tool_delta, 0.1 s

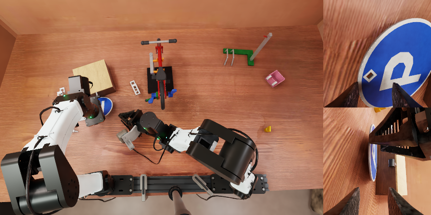R -173 710 194, -86 33 38, -17 -90 40, 30. L -280 728 215, -5 99 16, -34 -16 93, 36. Camera 786, -2 95 32, 100 2 0

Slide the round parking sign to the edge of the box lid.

R500500500500500500499 L501502491501500500500
